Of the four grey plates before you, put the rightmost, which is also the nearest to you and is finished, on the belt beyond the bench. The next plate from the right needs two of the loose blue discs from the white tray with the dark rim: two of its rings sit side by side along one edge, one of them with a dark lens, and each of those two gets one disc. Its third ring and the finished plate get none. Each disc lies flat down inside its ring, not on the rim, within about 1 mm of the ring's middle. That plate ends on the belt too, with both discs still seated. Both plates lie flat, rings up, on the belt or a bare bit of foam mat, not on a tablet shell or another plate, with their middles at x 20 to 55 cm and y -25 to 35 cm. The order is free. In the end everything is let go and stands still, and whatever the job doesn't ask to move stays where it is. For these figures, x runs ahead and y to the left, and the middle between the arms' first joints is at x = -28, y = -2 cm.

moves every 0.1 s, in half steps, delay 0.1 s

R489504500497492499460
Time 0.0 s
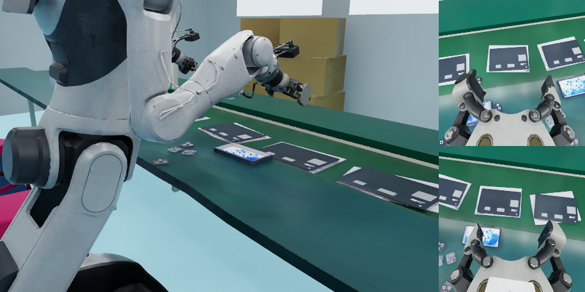C518 R556553544557557560573499432121e466547459 L480543640572556541549500413121e379543572

R477510501497484499460
R461518499495474498460
R451524497491466495466
R446526494490464496478
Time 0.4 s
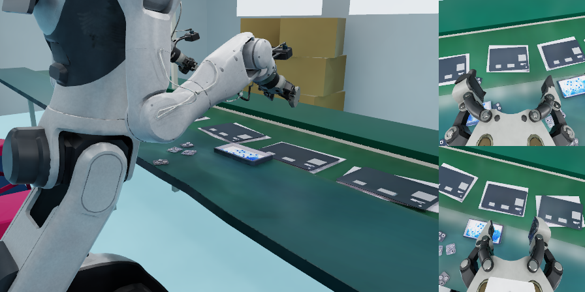C518 R550555545548557566582496443072e465546455 L480543640572556541549500413121e379543572

R446526494490464496490
R446524494490464496500
R444526495490464496500
R445526497491464495500
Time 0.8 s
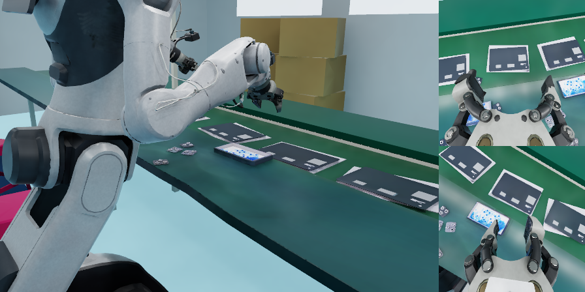C518 R539559546532561573594491467057e466543446 L480543640572556541549500413121e379543572

R443526498491462495500
R442528496490462496500
R445528497490462496500
R445528497490462498500
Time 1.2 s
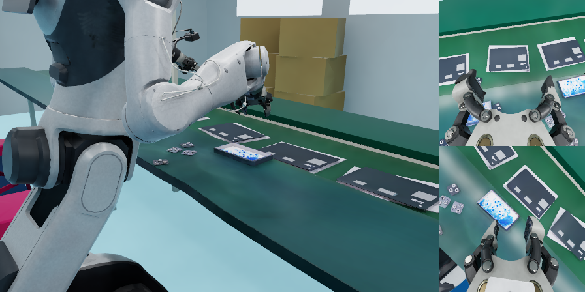C518 R528564546514564576599486494057e469540439 L480543640572556541549500413121e379543572

R445528497490464498500
R445526499491464495500
R444524500491462495500e556470472
R445524499491462495500e568464471
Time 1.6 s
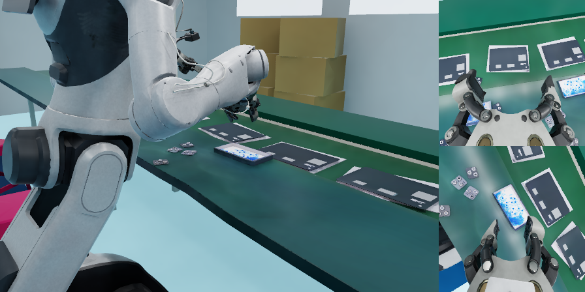C518 R516569547495568573596484521057e474537435 L480543640572556541549500413121e379543572

R448526494489462494500
R446526496489462494500
R447524498491462495500e559476501
R448524500491462495500e564474503
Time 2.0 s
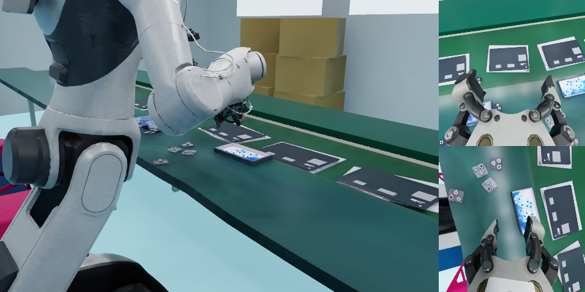C518 R503573548478572566587483547057e484532433 L480543640572556541549500413121e379543572

R452526494489462494500
R449524497491462493500
R449522502493462494500e544492527
R445522503494462496500e558484530
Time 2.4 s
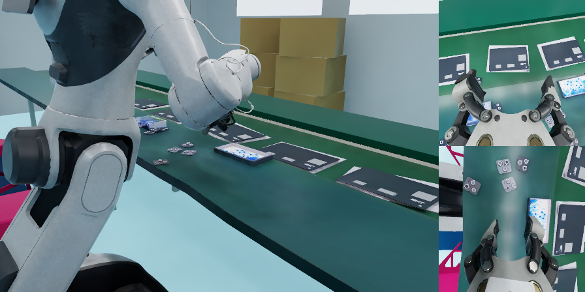C518 R492578547465577553570484569057e494530436 L480543640572556541549500413121e379543572

R451524497491462493500
R452524498491462493500
R451522501491462495500e576468553
R452524498491462493500
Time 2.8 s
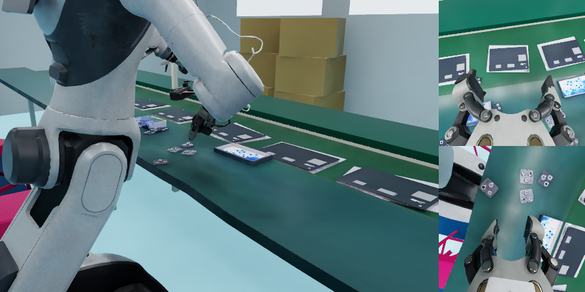C518 R479583548454580538549487586057e505526443 L480543640572556541549500413121e379543572

R456524499492462490500
R449520502493460494500e561468579
R449520502493460494500e559464590
R454522504492460492500
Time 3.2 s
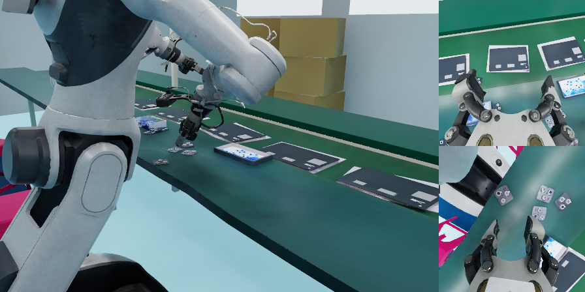C518 R468588547449584520524491597057e517521456 L480543640572556541549500413121e379543572

R452522505492462492500
R470512506496476495500
R473510503497478497500e517476562
R472512501495478498500e515474567
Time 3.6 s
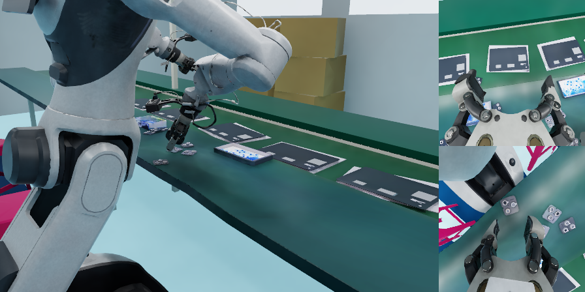C518 R459591547449586505502495600057e523517472 L480543640572556541549500413121e379543572

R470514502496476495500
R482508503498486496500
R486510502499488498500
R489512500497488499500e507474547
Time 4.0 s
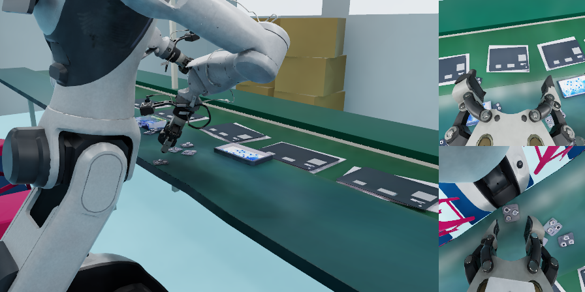C518 R454594547450587497490498599057e524514482 L480543640572556541549500413121e379543572

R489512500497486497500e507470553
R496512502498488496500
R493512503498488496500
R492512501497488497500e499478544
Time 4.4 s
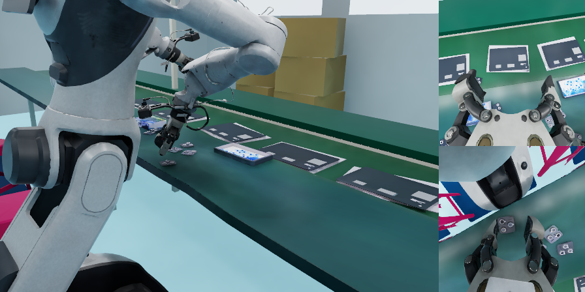C518 R452596547452587491481500598057e524510490 L480543640572556541549500413121e379543572

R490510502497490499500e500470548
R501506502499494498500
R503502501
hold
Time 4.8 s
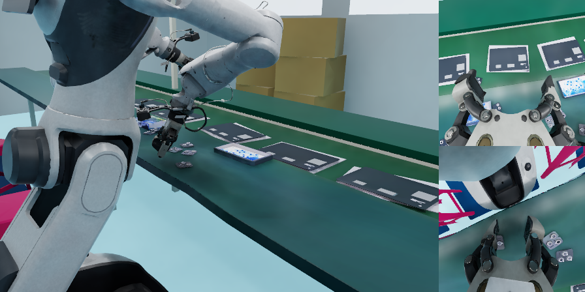C518 R450597547452587487476501597057e524507496 L480543640572556541549500413121e379543572

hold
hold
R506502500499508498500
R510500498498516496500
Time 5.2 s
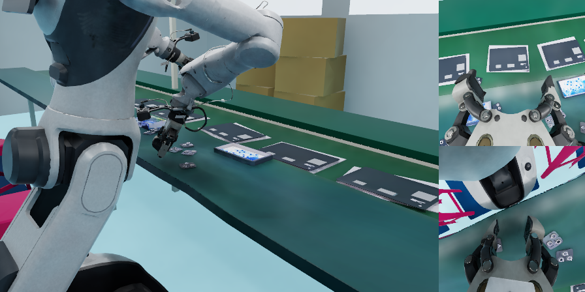C518 R450598547453587488477501597057e524507496 L480543640572556541549500413121e379543572

R517500493497528493500e516472491
R522500491497536493500e519468488
R530500488496536491500
R527500487494536492500
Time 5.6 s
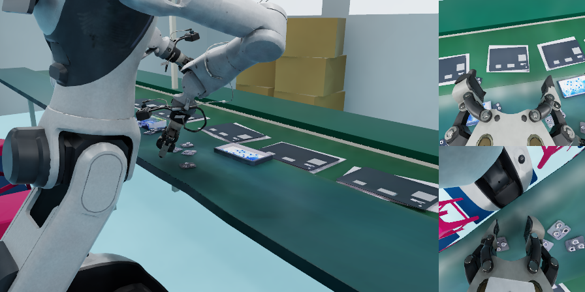C518 R454598547455589496498503600057e527503494 L480543640572556541549500413121e379543572

R523500488494536492500
R523500488494538492500
R521500487495538493500
R519500488495538493500
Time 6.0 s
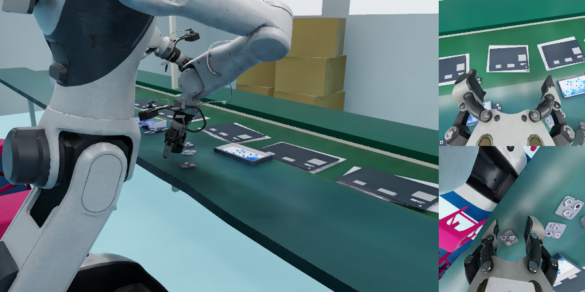C518 R460598545461592505525506597057e529503487 L480543640572556541549500413121e379543572

R519500488495538493500
R519498488495538493500
R519500488495538493500
R520500490495538493500e495518463
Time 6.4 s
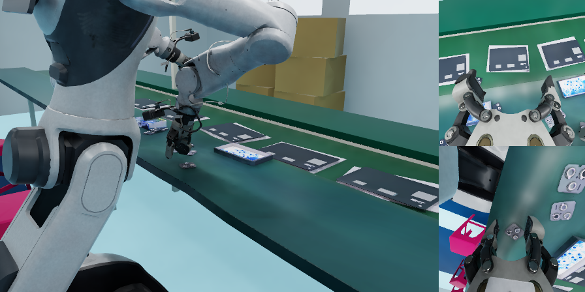C518 R465598543469594512551506586057e529504481 L480543640572556541549500413121e379543572

R519500488496538495500e494520464
R516500487496538495500
R518500486495538493500
R517500489495538493500
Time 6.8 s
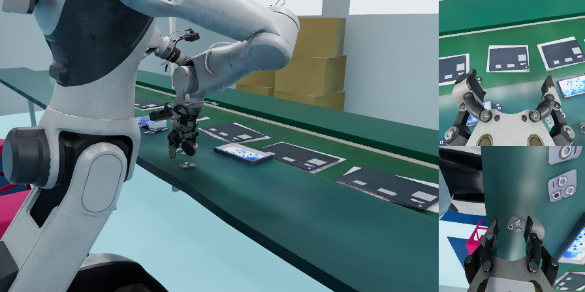C518 R470598542478596517573504569057e529506475 L480543640572556541549500413121e379543572

R515500489496534495500
R511500491496528495500
R511500491497524497500
R510500492497524497500
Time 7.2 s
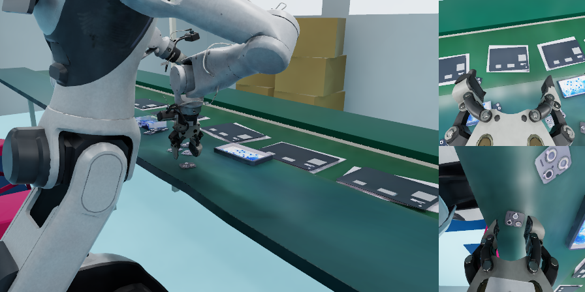C518 R474598540487597518587502550057e528508472 L480543640572556541549500413121e379543572

R511500491496526495500
R510500492497524497500e490516487
R504500494497514499500e493514488
hold
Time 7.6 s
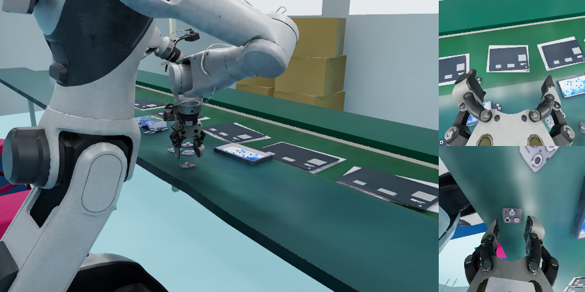C518 R476598538493598518594500535057e527510471 L480543640572556541549500413121e379543572

hold
hold
hold
R500508500
R500516500
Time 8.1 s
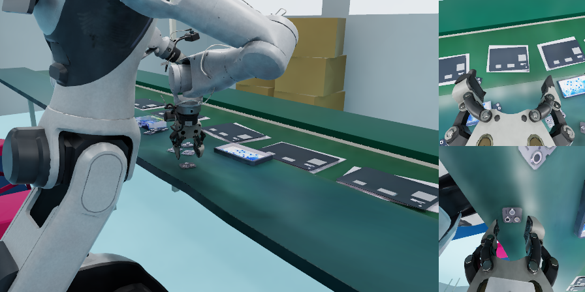C518 R476598538493598518594501534057e526511470 L480543640572556541549500413121e379543572

R500514500
R496512500
R496514500
R497518499
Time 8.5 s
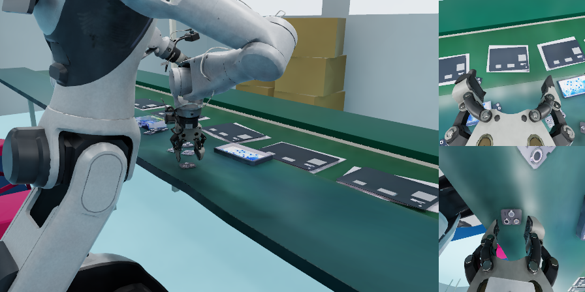C518 R477600538493598518594500533057e526512470 L480543640572556541549500413121e379543572

R497518499
R497516499
R496514500
R497508499
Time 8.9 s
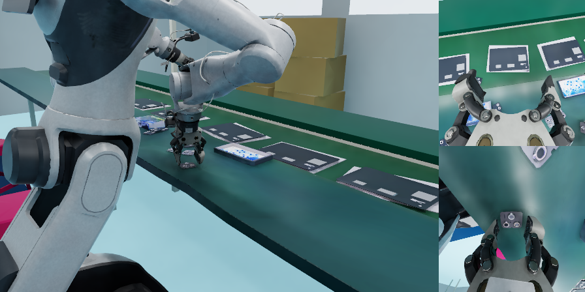C518 R477603538493598518594500533057e525513471 L480543640572556541549500413121e379543572

R497504499
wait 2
R497502499500498500494
R498500501500498500494
R500500500500498500489
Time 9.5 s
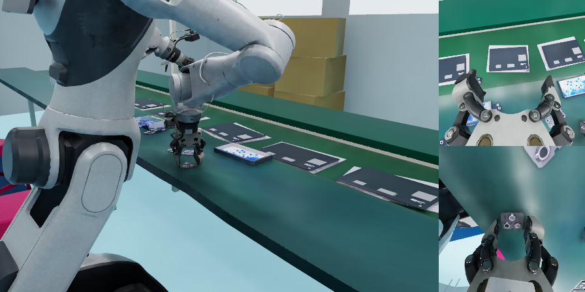C518 R476604538493598518594501534054e525513471 L480543640572556541549500413121e379543572

R502500499500500500489
R503502501500500500489
R503502501500500500489
R504502500500502500494
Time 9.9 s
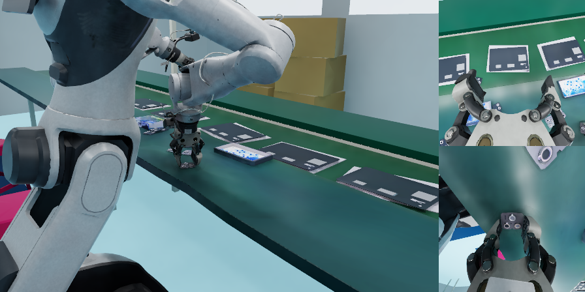C518 R476604538492598518594501535044e525513471 L480543640572556541549500413121e379543572

R504502500500502500494
R504502498499500498494
R504500498499500498504
R504500498
R504502498
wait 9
R504478500500506500500
R506454500500510500500
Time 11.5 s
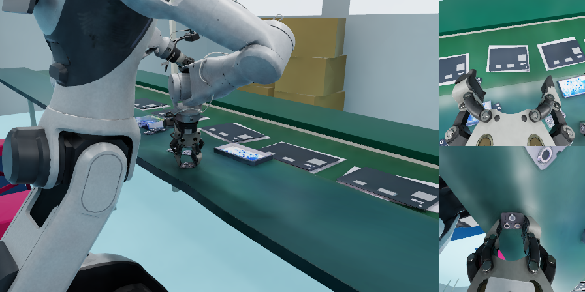C518 R476604538493598518594501534044e525513471 L480543640572556541549500413121e379543572

R532454500500516500500
R560468499502522499500
R579478493502526499500
R549486497502516499500
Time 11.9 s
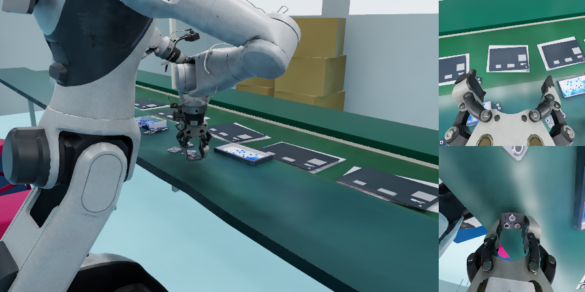C518 R483597537495598518597501523044e527509466 L480543640572556541549500413121e379543572

R550492496500516500500
R561496496500520500500
R582496494501524497500
R555496497502516499500e496494469
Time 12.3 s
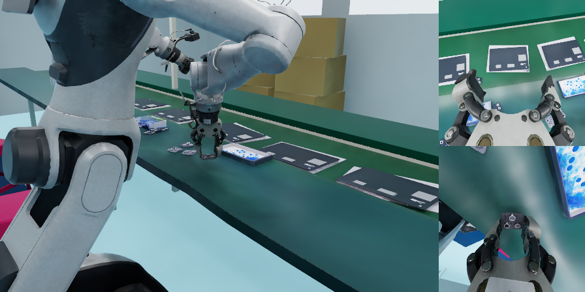C518 R494596535497598519600501510044e527506459 L480543640572556541549500413121e379543572

R555496497500516500500e495496472
R562498493500520500500
R578500489500526500500
R552500494500516500500
